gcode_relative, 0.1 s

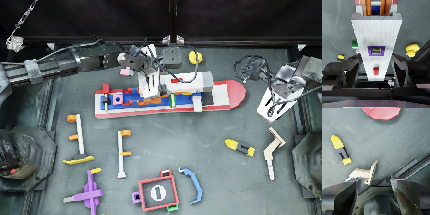R 126 -269 177, 5 -9 -99, 76 -64 10, 41. L 216 17 124, 5 -53 -85, 99 11 -1, 51. Camera -127 -7 849, 35 5 -94, 3 -100 -4

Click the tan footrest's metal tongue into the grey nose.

T1 G91 G1 X-3.7 Y0.8 Z-3.7 A-0.8 B0.4 C3.9 S40.2
T2 G91 G1 X0.0 Y0.0 Z0.0 A0.0 B0.0 C0.0 S10.0
